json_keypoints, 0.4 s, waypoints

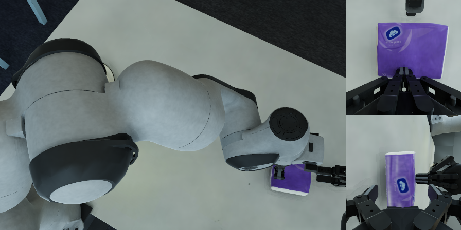R 460 -354 71, -27 86 -43, -12 42 90, 85. L 437 -244 72, 10 -25 -96, -95 -32 -1, 2. Camera 145 -58 924, 29 17 -94, 50 -87 0
{"right": {"points": [492.3, -457.2, 122.8, 466.0, -375.9, 23.5, 453.8, -332.2, 118.1]}, "left": {"points": [425.6, -213.2, 187.4, 427.3, -247.0, 71.8, 447.7, -240.2, 72.1]}}

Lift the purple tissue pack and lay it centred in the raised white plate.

{"right": {"points": [479.6, -416.3, 107.7, 452.7, -328.0, 24.5, 444.6, -299.7, 82.4]}, "left": {"points": [422.5, -205.6, 183.4, 422.5, -238.4, 67.5, 441.5, -232.0, 67.5]}}
